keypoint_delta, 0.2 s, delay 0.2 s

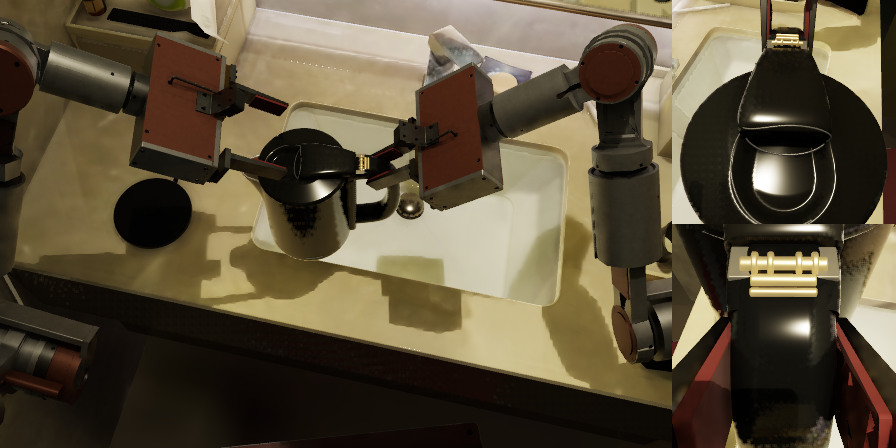R 55 728 438, -74 67 1, 2 0 100, 27. L -73 662 443, 85 52 1, 2 -1 -100, 84. Camera 947, 0 90 45, 100 0 0

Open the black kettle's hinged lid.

R500500500500500527499500473 L503504499504488495511485495
